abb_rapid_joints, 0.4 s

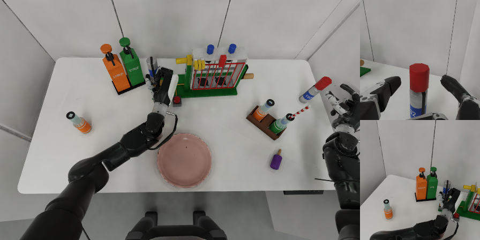R joints -17 -47 8 32 50 -6 -24, 516 -586 146, 93 37 -7, 37 -93 3, 55, tips 3 111 186, 5 188 179, 0 118 110, -25 125 117, -49 124 113. L joints -43 10 -59 29 143 15 -36, 606 89 121, 72 70 -3, 70 -72 0, 15, tips 3 134 185, 4 166 183, 10 119 114, 34 124 118, 58 125 113. Camera 151 2 717, 40 -3 -92, -2 -100 3
T_ROB_R: MoveAbsJ [-16.5,-46.8,8.3,32.3,49.7,-6.2,-24.3], vmax, fine, tool0;
T_ROB_R: g_MoveTo 54.6;
T_ROB_R: Set_thumb [3.3,111.1,185.9];
T_ROB_R: Set_index [5.2,188.4,179.4];
T_ROB_R: Set_middle [0.3,117.5,110.1];
T_ROB_R: Set_ring [-24.8,124.8,116.8];
T_ROB_R: Set_little [-48.8,123.8,113.4];
T_ROB_L: MoveAbsJ [-43.0,10.3,-58.6,29.3,142.9,14.8,-36.5], vmax, fine, tool0;
T_ROB_L: g_MoveTo 14.7;
T_ROB_L: Set_thumb [2.7,134.5,185.5];
T_ROB_L: Set_index [3.5,165.5,182.8];
T_ROB_L: Set_middle [9.7,119.3,113.6];
T_ROB_L: Set_ring [34.5,124.1,117.9];
T_ROB_L: Set_little [58.3,125.3,112.7];

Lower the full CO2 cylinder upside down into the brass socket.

T_ROB_R: g_MoveTo 61.1;
T_ROB_R: Set_thumb [3.5,111.9,185.8];
T_ROB_R: Set_index [5.3,187.8,179.4];
T_ROB_L: MoveAbsJ [-44.1,8.8,-58.4,34.3,142.2,17.2,-34.0], vmax, fine, tool0;
T_ROB_L: g_MoveTo 0.0;
T_ROB_L: Set_index [3.6,165.9,182.9];
